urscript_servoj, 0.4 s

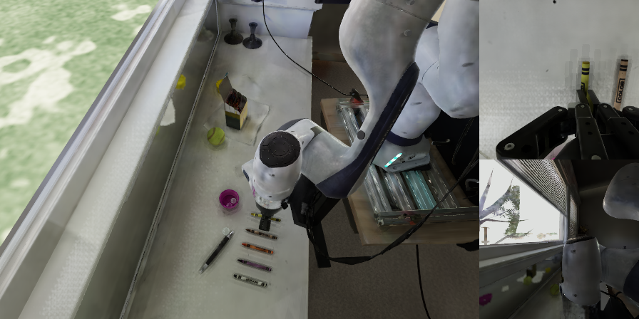R joints 1 17 24 -139 -15 154 56, 428 224 30, -2 1 -100, 30 95 0, 6. Camera 517 452 721, -3 -52 -85, -100 6 0
servoj([0.0117, 0.3036, 0.4261, -2.4339, -0.2595, 2.6858, 0.9749])
rq_move(236)

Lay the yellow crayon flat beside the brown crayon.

servoj([0.0573, 0.3355, 0.3819, -2.4239, -0.3140, 2.7177, 1.0572])
rq_move(255)
